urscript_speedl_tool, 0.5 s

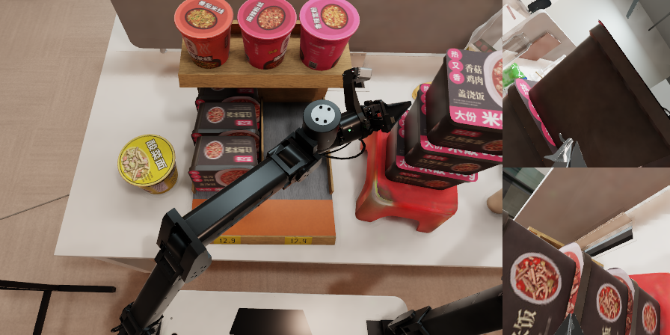R 553 506 295, -46 31 83, 65 75 8, 0. L 289 512 344, 94 -14 33, 7 -83 -55, 0. Camera 873, 0 92 39, 100 0 0

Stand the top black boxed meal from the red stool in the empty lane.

speedl(in_tool([0.004, -0.001, 0.008, 0.05, 0.00, 0.02]), a=5) # right
rq_move(255) # right
speedl(in_tool([-0.004, -0.001, 0.010, -0.02, 0.03, -0.05]), a=5) # left
rq_move(255) # left
